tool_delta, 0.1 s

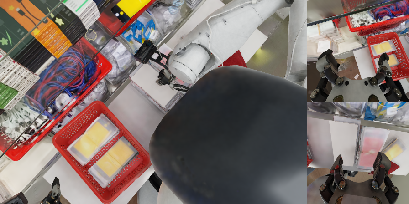R 43 984 295, -24 96 18, 55 -2 83, 96. L -332 875 -85, -42 56 71, 86 -1 52, 120. Camera 1100, 0 98 19, 100 0 0

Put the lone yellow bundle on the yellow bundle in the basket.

R488539497495500518501
